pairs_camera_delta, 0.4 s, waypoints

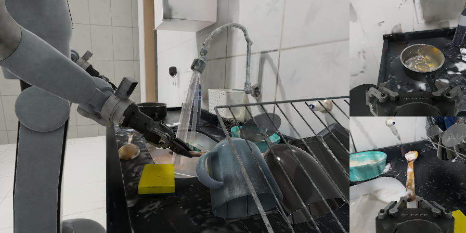R 37 92 521, 85 51 -10, -23 20 -95, 20. L -330 -153 1162, 79 55 28, 20 22 -96, 102. Camera 245, 0 -98 -20

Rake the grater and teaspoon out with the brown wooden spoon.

R: position x=+14 y=+6 z=-1 rotation rx=+0.8 ry=+5.1 rz=+3.2 grip=-20
